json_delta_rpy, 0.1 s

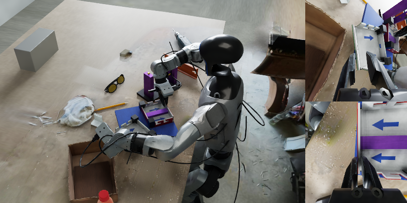R 236 -79 83, -29 21 -93, 74 67 -7, 6. L 309 219 114, 24 -72 -65, -51 -66 55, 18. Camera -112 938 1047, 28 -70 -66, -93 -38 0

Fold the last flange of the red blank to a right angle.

{"right": {"position": {"x": 0.8, "y": -0.3, "z": 0.5}, "rotation": {"roll": 0.0, "pitch": -0.1, "yaw": -0.4}, "grip": 0.24}}
